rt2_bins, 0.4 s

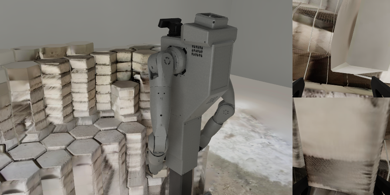R 281 -181 705, 76 61 -23, 18 14 97, 76. L 248 39 747, 74 -65 -16, -31 -13 -94, 88. Camera -1037 1148 1836, 73 -59 -34, -63 -78 0

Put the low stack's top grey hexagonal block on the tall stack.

0 129 129 132 127 133 129 157 128 128 128 128 128 128 1
